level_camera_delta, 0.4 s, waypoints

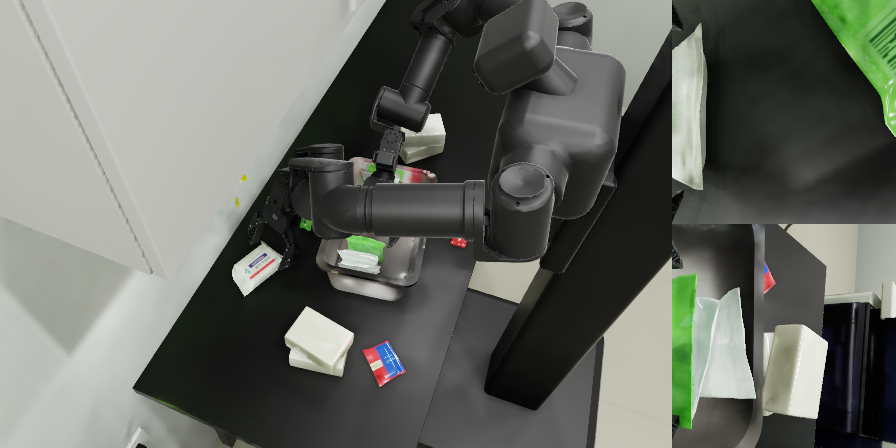R 72 1051 724, -23 47 -85, -97 0 25, 93. L -163 1155 753, -34 88 -33, 71 1 -70, 100. Camera 1167, 1 80 60, 100 -1 0

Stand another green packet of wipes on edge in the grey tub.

R500500500500500500474 L501501498500500499499
